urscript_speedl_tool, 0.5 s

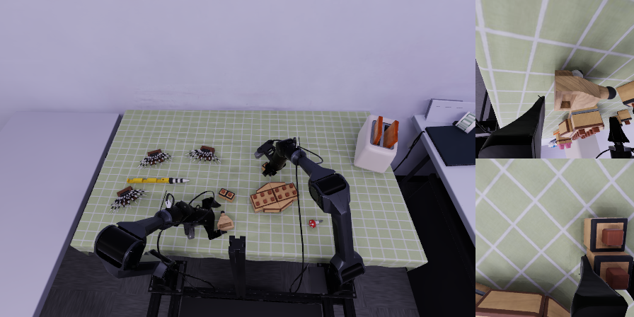R 131 990 620, -12 98 15, 74 -1 67, 31. L -93 968 388, 54 81 24, -23 -13 96, 99. Camera 1016, -2 82 57, 100 2 0

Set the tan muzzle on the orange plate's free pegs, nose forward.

speedl(in_tool([0.000, -0.002, 0.010, 0.01, -0.01, 0.00]), a=5) # right
rq_move(255) # right
speedl(in_tool([0.000, 0.000, 0.028, 0.00, 0.00, 0.00]), a=5) # left
rq_move(1) # left
